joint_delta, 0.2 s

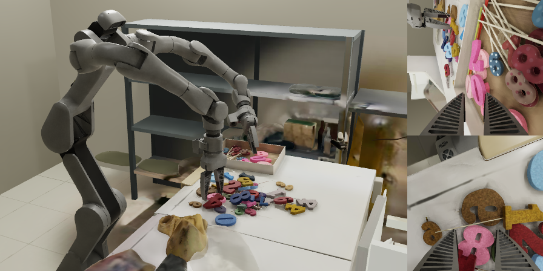R joints 54 -33 -136 -86 6 16 53, 511 -173 19, 0 0 -100, 45 89 0, 71. L joints -25 65 114 -59 41 -49 33, 573 247 58, 43 -75 -50, -25 43 -87, 37. Camera 1018 -1670 832, -32 88 -34, 94 34 0

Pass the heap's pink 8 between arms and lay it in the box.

R501494496494496503497501 L500500500500500500500501
